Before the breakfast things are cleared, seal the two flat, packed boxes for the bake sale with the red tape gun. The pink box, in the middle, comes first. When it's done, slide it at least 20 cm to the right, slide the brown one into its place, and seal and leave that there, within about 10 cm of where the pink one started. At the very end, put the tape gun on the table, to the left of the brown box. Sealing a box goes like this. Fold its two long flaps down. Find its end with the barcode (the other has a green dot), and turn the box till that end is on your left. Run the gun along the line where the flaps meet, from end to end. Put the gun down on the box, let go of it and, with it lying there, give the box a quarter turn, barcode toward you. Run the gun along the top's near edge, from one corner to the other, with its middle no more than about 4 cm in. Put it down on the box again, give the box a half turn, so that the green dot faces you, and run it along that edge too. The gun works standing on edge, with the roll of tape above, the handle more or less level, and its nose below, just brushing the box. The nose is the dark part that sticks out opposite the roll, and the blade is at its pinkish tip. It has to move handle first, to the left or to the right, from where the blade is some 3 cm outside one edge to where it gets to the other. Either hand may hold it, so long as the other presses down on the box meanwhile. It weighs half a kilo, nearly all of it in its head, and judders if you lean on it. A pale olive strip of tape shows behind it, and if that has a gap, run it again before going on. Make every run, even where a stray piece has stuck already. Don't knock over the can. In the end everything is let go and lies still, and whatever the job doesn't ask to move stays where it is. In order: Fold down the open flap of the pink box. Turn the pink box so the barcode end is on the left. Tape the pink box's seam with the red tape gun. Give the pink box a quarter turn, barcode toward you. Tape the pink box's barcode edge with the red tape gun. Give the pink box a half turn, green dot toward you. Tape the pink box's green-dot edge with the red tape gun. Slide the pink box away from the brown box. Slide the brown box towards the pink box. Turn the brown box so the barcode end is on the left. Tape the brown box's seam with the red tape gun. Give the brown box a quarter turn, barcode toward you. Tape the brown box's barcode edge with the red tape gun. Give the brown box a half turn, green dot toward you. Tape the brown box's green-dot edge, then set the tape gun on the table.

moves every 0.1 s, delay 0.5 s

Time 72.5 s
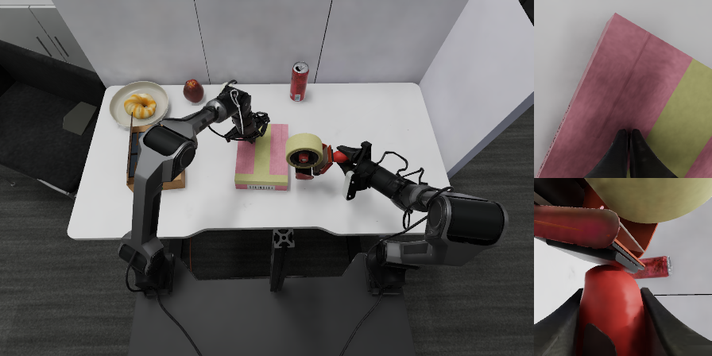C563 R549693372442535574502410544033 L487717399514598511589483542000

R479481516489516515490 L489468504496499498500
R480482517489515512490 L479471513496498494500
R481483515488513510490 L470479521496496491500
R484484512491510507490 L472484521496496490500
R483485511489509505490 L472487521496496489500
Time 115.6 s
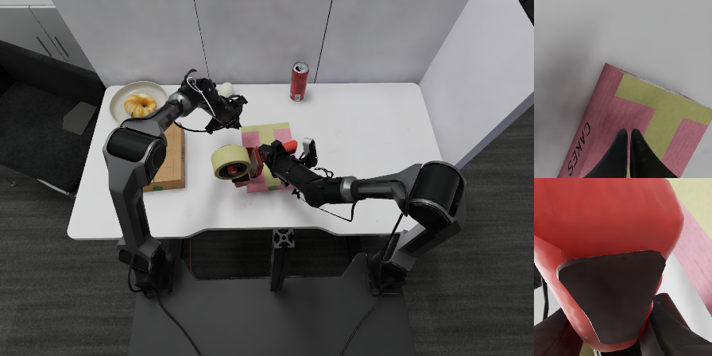C563 R497689370440539570522592468031 L479704402535592519577460550000

R502493507503505507490 L509521492497500500500
R502491507503505507490 L507522493
R502492507503505507490 L506523492497501500500
R503492508503505507490 L505520492496501500500
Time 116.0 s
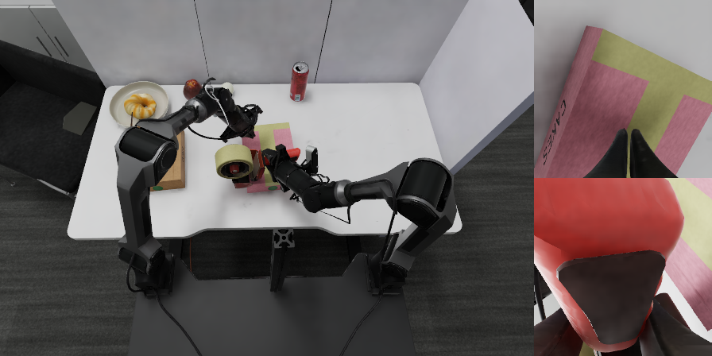C563 R499695370444540573514591460031 L489709397537592514578461549000

R502492507503505505490 L504518493497501500500
R502493505503503503490 L503517493497501501500
R501496503502502502490 L503517493
R501498502 L502518493
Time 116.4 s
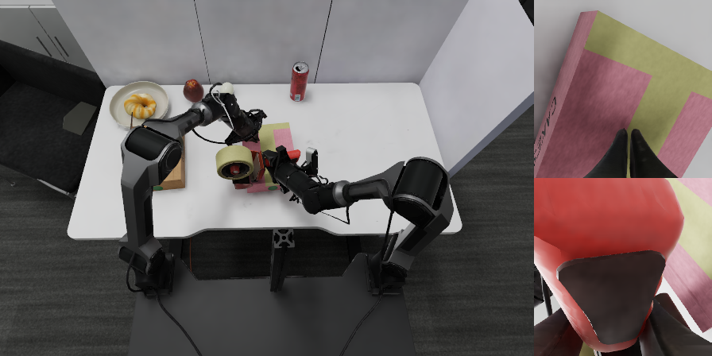C563 R499696370445540573512591460031 L491713396537592514578461550000

L502517493
L502514493
L501513492497501500500
L501513492497501501500
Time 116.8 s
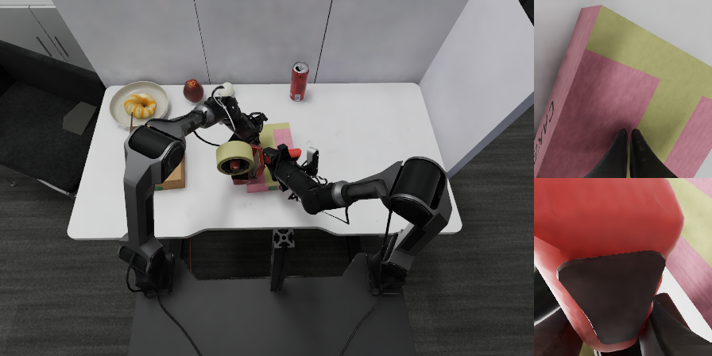C563 R499694371445536576507592462031 L492716396537592513578462550000

L501514492497501501500
L500514491496501501500
L500513492496501501500
L500512492497501501500
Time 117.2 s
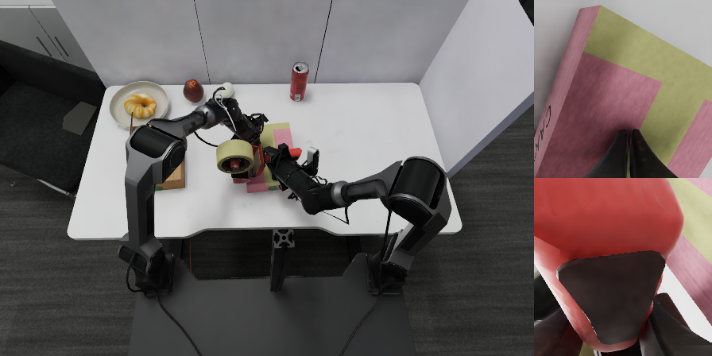C563 R499694372446535576506592462031 L492717397537592514577461550000

L499512492497501501500
L499511492497501501500
L499511492496500502500
L499512492496500502500
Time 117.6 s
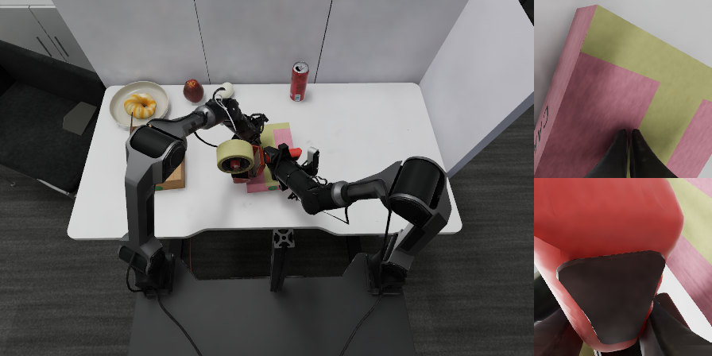C563 R499694372446535576506592462031 L493717397538591514577460549000

L499511492496500502500
L499511493496501502500
L499510493496501502500
L499510493497501502500
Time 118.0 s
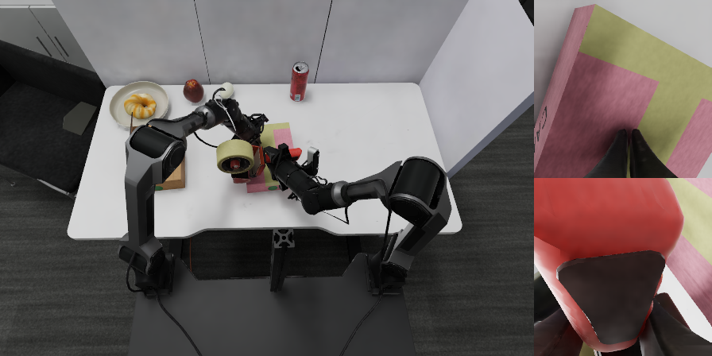C563 R499694372446535576506592462031 L493717397538591515577460549000

L500510494497501501500
L499510494497501501500
L499510493497501502500
L499510493497501502500
L499510493496500502500
L499510493496501502500
L499510493497501502500
L499510494497501502500
R500507500 L499510494497501502500
R501513499 L499510493497501502500
R501518499 L499510493497501502500
R500520498 L499510493497501502500
R500518498 L499510493497501502500
R500516498 L499510493497501502500
R505510499 L499510493497501502500
R511505500 L499510493497501502500
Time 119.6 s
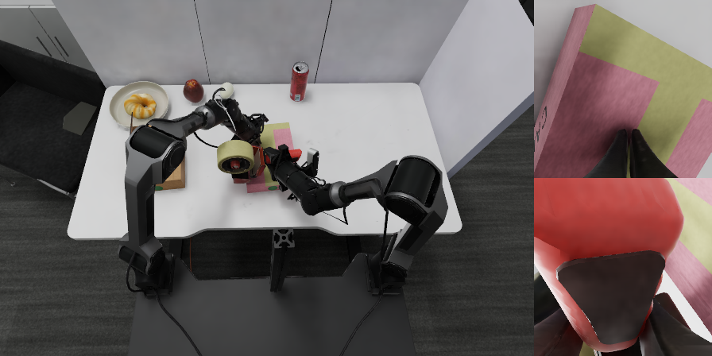C563 R499697372447535577505592462031 L493717397538591515577459549000

R518501501 L499510493497501502500
R525501503 L499510493497501502500
R532502503501499499490 L499510493496501502500
R537503504 L499510493496501502500
